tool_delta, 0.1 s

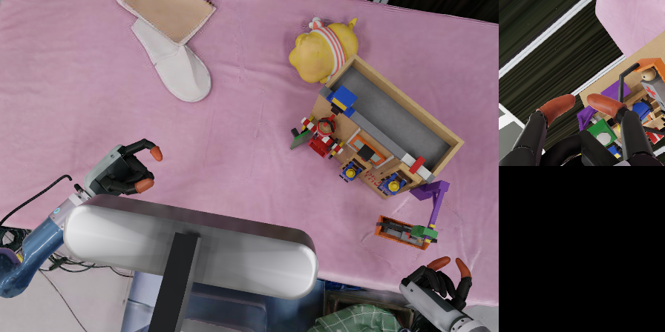R 369 850 -14, 45 14 88, -58 80 17, 14, tips 28 107 109, 23 118 136, 4 69 73, -14 77 67, -32 79 67. L -170 800 143, 90 -42 -9, 23 30 93, 38, tips -17 91 122, -3 124 150, 7 71 81, 25 77 72, 45 80 77. Camera 1111, 0 98 18, 100 0 0

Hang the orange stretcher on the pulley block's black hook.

R502493502500500499506t500500500i500500500l500500500 L500500500500500500503i500500500r500500500
